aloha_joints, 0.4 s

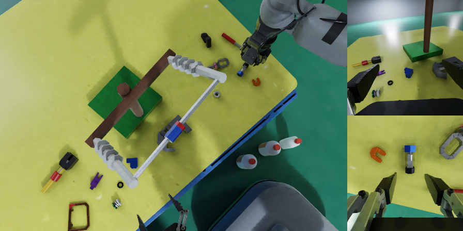R joints 2 46 -37 56 -16 3 -85, 562 -373 52, -3 1 -100, 97 22 -3, 52. L joints 100 -63 -26 -128 -19 7 -9, 425 208 176, 96 -14 -24, -15 -99 -2, 100. Camera 463 91 957, 14 -13 -98, -67 -74 0
[1.743, -1.107, -0.457, -2.236, -0.325, 0.120, -0.152, 1.00, 0.029, 0.805, -0.638, 0.980, -0.282, 0.044, -1.485, 0.51]

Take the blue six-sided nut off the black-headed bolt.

[1.743, -1.107, -0.457, -2.236, -0.325, 0.120, -0.152, 1.00, 0.067, 0.810, -0.716, 0.955, -0.239, 0.042, -1.468, 0.50]
